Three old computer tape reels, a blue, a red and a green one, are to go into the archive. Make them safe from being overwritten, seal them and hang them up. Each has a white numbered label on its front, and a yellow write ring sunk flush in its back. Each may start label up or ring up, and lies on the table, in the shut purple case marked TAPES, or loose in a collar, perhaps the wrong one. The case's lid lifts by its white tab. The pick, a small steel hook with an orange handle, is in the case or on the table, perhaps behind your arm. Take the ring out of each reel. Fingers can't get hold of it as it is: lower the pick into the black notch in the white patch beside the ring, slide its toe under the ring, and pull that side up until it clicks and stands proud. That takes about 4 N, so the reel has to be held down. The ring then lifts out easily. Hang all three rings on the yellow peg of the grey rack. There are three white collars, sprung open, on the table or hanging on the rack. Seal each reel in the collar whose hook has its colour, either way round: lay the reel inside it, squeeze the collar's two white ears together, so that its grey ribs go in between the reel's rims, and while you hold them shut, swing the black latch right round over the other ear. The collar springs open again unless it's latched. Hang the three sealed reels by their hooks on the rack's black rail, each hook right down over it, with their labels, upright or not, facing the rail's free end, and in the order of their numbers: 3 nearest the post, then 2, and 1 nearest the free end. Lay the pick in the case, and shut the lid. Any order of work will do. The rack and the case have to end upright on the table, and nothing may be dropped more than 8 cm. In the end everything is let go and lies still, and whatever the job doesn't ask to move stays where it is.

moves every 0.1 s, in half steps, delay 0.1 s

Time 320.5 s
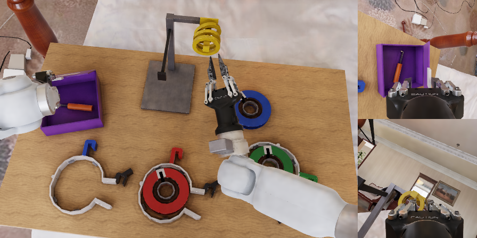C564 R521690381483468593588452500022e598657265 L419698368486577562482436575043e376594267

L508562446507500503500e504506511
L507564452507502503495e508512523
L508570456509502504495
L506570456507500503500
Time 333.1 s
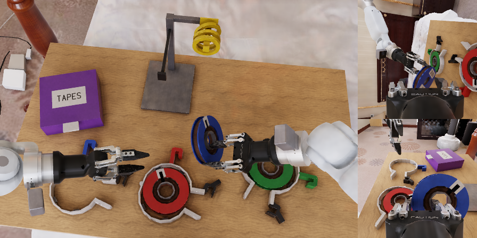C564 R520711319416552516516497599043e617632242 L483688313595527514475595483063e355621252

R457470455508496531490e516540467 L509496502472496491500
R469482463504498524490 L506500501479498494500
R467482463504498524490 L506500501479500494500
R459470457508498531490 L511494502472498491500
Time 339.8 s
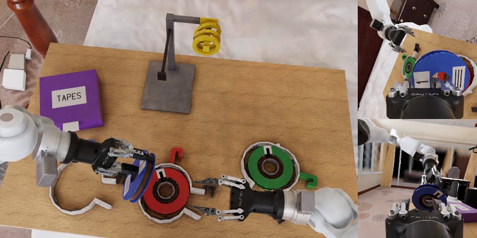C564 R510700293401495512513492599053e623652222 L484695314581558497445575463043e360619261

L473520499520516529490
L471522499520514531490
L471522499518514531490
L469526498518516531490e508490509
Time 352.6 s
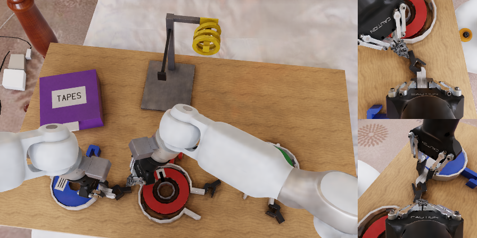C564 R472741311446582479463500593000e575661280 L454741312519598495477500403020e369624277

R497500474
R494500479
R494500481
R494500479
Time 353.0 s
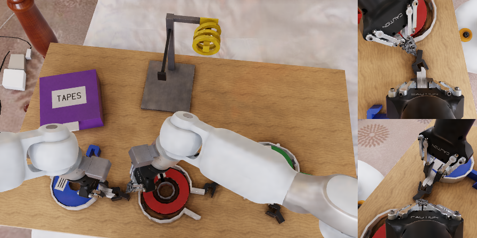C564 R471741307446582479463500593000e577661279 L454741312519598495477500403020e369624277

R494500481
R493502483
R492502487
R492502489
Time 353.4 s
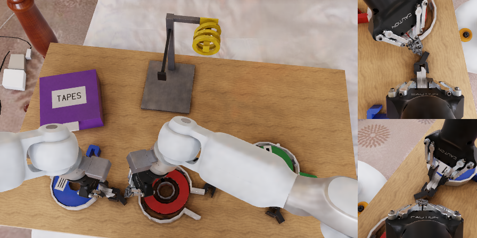C564 R471741304446582479463499593000e578662278 L454741312519598495477500403020e369624277

R490500488
R490500490
R493500493
R495500493
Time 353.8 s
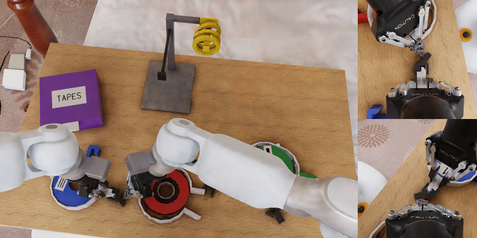C564 R470741303446582479463500593000e578662278 L454741312519598495477500403020e369624277

R495500493
R495500493
R495500493
R495500493
R495500493
R504482499
R511466506
R536458510 L500500500500500500519
R559462512 L500500500500500500519e509482504
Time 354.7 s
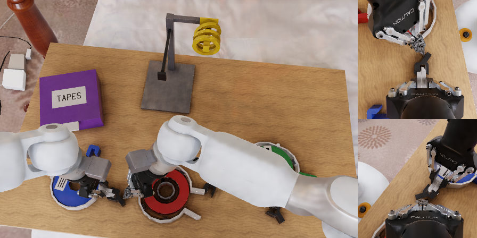C564 R472737303446581478462500593000e579660278 L454741312519598495477499403020e369624277

R557472510 L500500500500500500516e511478506
R556482506 L506474501500500500505
R568492504 L520448498
R577496508 L527434501
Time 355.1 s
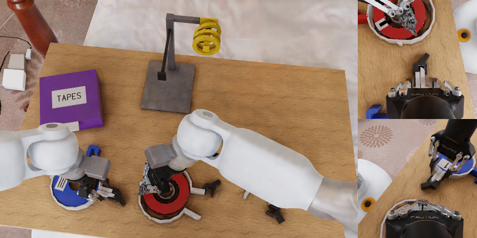C564 R483733304446581478462500593000e588656274 L454738312519598494477499403037e370621277

R575496509 L548462497501502496500
R574496507 L568488494499504494500
R574498507 L573500489497504494500e551478546
R548498505 L544500496e540470529
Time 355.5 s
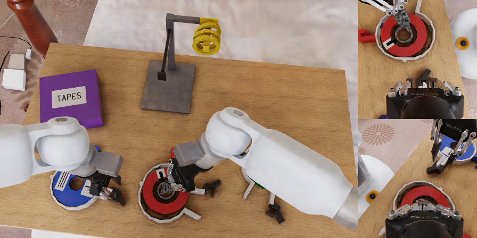C564 R498732305446581478462500593000e596654267 L465731311522597493476499403037e373618280

R548498505 L540502497502502498540
R562496505 L558502493499502496540
R579498508 L573502489497504494540
R550498507 L544502498499502496530e545472526
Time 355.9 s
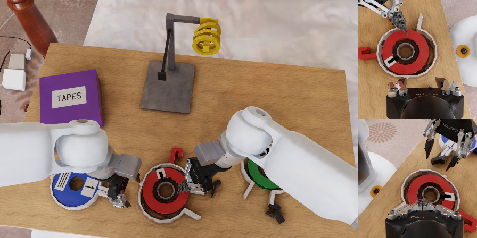C564 R509732305446581478462500592000e602652262 L477731309525597492474499404072e381616287

R550500509 L544502498499500496518e549466524
R562498507 L555502498500500498508
R579498512 L568502494499502496500
R550498509 L542500498
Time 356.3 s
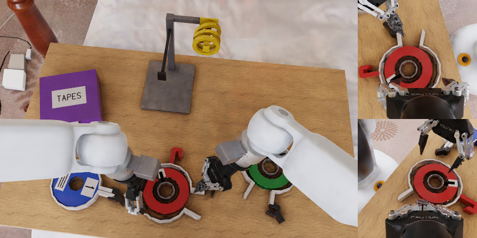C564 R520731306446581478462500592000e607651257 L488732307528596490473498404096e391613293

R550498507 L542500498502502498500e552470517
R564498505 L560502495499500496500e569468522
R575498511e520474476 L562502497499502496500
R550498509e512474488 L539504503
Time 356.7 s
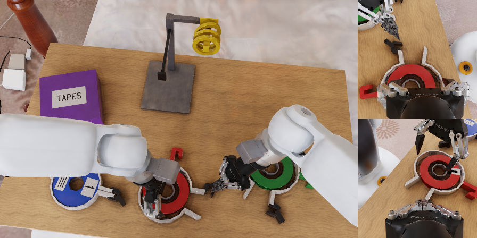C564 R529731306446581478462500592000e610650253 L498731305530595489471498404096e400611297

R524498508 L535502502e547476510
R509500504 L535500500502500498500e552470507
R505500503 L529500503
R505500505 L521502504500500500500
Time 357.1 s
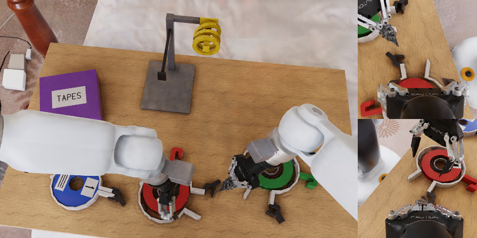C564 R535731306446581478462500592000e611647251 L508731304533594488470499405096e409609300

R505498503e499478504 L519502505
R505498503e499474506 L515502505e536472497
R507500503 L513500504502498498500e538466495
L508502509
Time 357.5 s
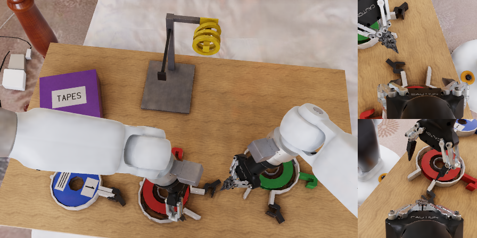C564 R535731307446582479463500593000e611644252 L513732303534593487469498405096e415607301

L507502505
L511502504
Re497478507 L505500507
Re497480507 L499500508e517482495
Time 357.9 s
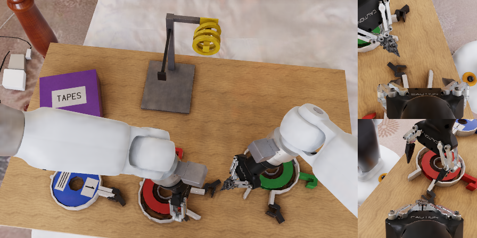C564 R535731307446581479463500593000e611643252 L515732303534593488469499405096e418606301

L497500507e515482495
L496502511
L496502509
L496502509
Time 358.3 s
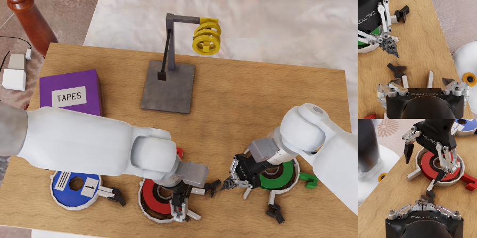C564 R535731307446582479463500593000e611642252 L515732303534593488469499405096e419604301

L497500507
L499500504
hold
hold
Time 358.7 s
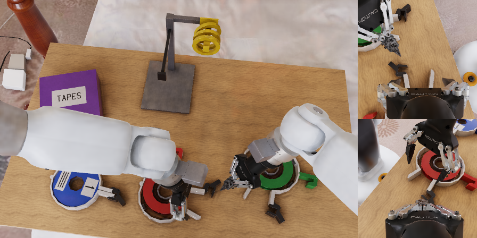C564 R535731307446582479463500593000e611641252 L515732304534593489470499405096e420604301

L499512504
L499522508
L497524507498500498500
L498522502
L496520501
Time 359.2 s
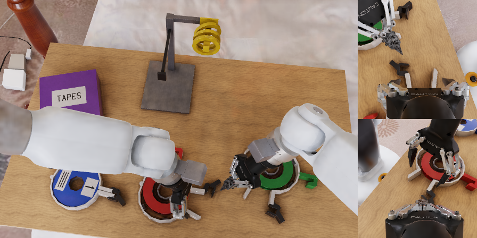C564 R535731307446582479463500593000e611641252 L515735305535593488470499405096e420606301

L498518498
L500516498
L500516498
L500514498
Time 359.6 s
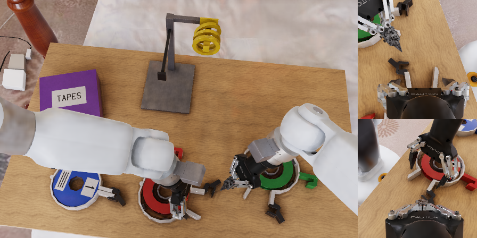C564 R535731307446582479463500593000e611641252 L515738306535593488470499405096e421608302

L498512498
L500508498500500502460
L500504498500500502460
L500502498498500500460
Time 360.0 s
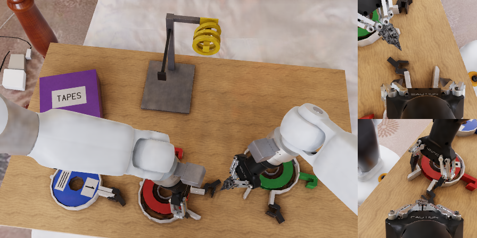C564 R535731307446582479463500593000e611641252 L515740306535593488470499405077e422609303

L500502498498500500460
L500502498500500500460
L499502496500500500460
L499500496498500500471
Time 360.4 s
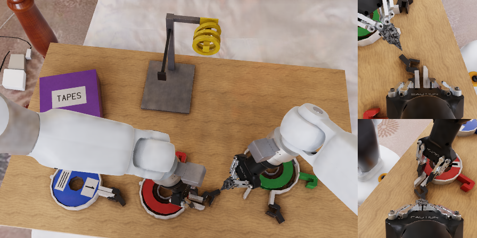C564 R535731307446582479463500593000e611641252 L515740306535593489470499405024e422609303

L500500498500500500481
L500500498500500500481
L500500498500500500481
hold
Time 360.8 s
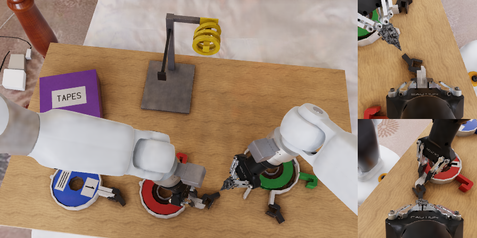C564 R535731307446582479463500593000e611641253 L515740306534593488470499405020e422609303

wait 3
R475514507500498502500
R450528513
R458524506
R480534502
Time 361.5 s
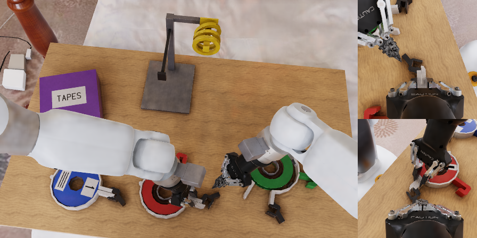C564 R529734309446581478462499592000e608643256 L515740305534593488470499405020e422609303

R486550503
R502542487
R520522478
R530508476
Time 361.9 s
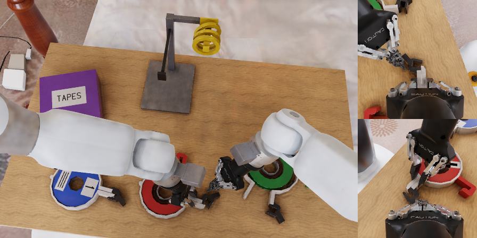C564 R528741308446581479462499592000e607646258 L515740305534593488470499405020e422609303

R529504470
R518502464
R507502460
R499500470
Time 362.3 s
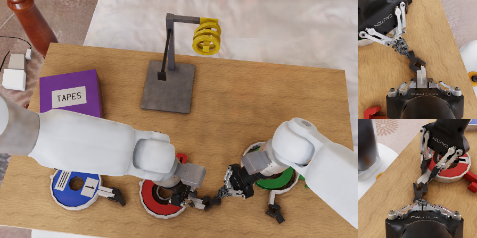C564 R533741303445581479462499593000e611645253 L515740305534593488470499405020e422609303

R496500476
R496502478
R496502478
R496500480
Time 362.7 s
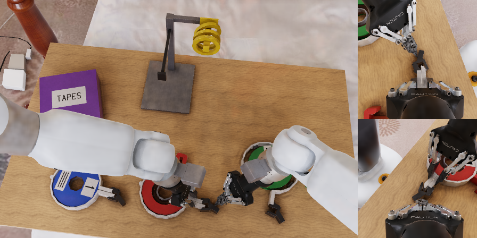C564 R532741299445581479462499593000e612645250 L515740305534593488470499405020e422609303

R497500484
R496502487
R494502489
R492502489
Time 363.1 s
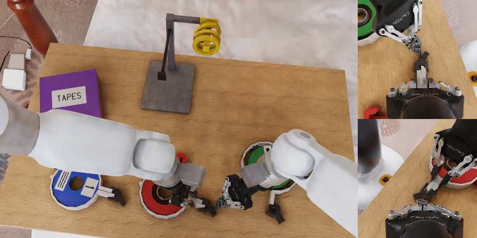C564 R531741297445581479462499592000e613645249 L515740305534593488470499405020e422609303

R492502489
R494502491
R496500491
R496500491
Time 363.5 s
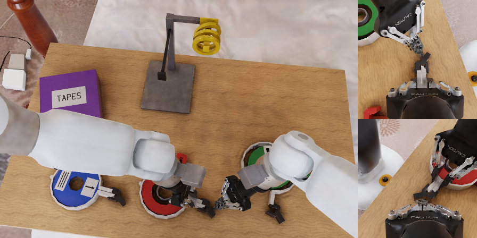C564 R530741296446581479462499593000e613644249 L515740305534593488470499405020e422609303

R496500491
R496500491
R497502492
R497502492
R497500492
R506482499
R514464508
R530458519508488497500 L501500504500500500519
R548462528519478492500 L501500504500500500519
R552476529521476490500 L506472499502504498516
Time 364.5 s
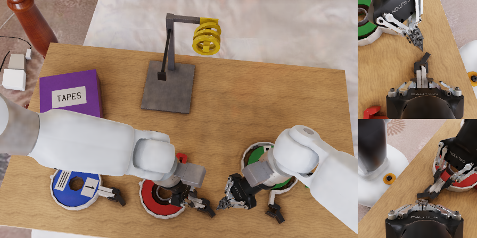C564 R533736296447582476458499591000e614643248 L515740305534593488470499405021e422609303

R547490524519478490500 L511442494504510497505
R536498518515482493500 L516438497505510495500
R544498518513480492540 L528466495509520492500
R555498520516472487540 L538490487512532490500
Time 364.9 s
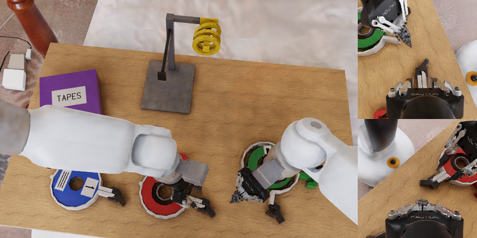C564 R543733301457588479440490580003e615639247 L517731305536593489464503407037e421604301

R558498528516470485540 L548496483514536489463
R555496524513470483540 L548498483514534489463e512522512
R556496526511470482540 L550500483517534491474e511528514
R555496524509468482540e487466519 L555498480516532489494
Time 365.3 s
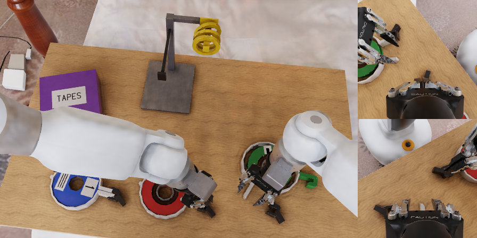C564 R554732306472594479423491563058e614636248 L526730301540591489442516420003e425605302

R556498526509468482530e485462519 L561496479521532490500
R558496526509470480517 L562498481523530492500
R534496518506484489507 L566498474525530493500e535528512
R510498510 L569498475527528493500e533540516
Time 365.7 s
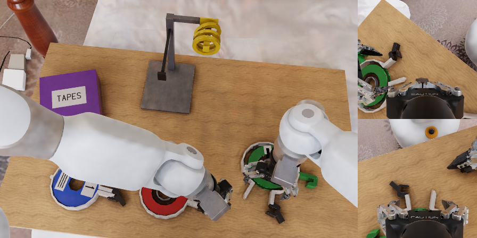C564 R563731311488597480410498543095e611631252 L538730297544590495428532439000e432607303

R505498507e495476505 L544498476513516494500
R505498505e493470505 L543498480513510496500
R505496507 L558500485522510496500
R503498506 L562500474522512496500e545538510
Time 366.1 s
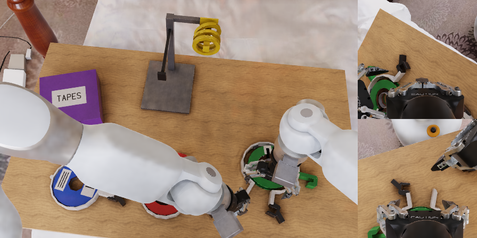C564 R564731312489597480409498542096e611628252 L548730294547588503423543453000e438612305

R503500504 L551500478516506497500e528548511
R505500503 L543500480509500496500
R503500504e491474506 L538496487509500496500
Re491472508 L529498491510498498500
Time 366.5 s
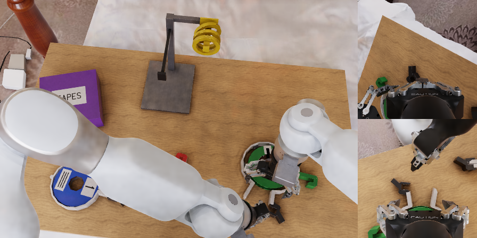C564 R564731312489597481410498543096e611627252 L558730290550586511422550461000e447617306

L523498492508498499500
L521500490e513522504
L517500495504500499500e507524505
L516500497504498499500
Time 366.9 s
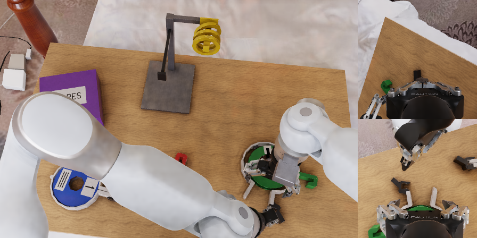C564 R564731312489598481410499543096e610625253 L562730289550585516423552463000e451620306

L515500493504498499500
Re493482505 L515500493504498497500
Re493482505 L511500494
L505500495
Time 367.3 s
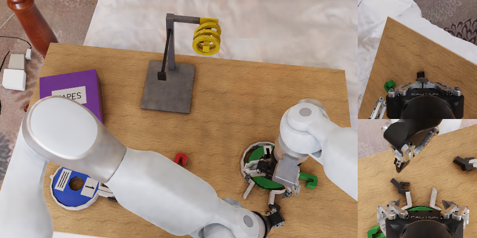C564 R564731312489598481410498543096e609623253 L565730288551584519424554464000e452626307

hold
hold
hold
hold
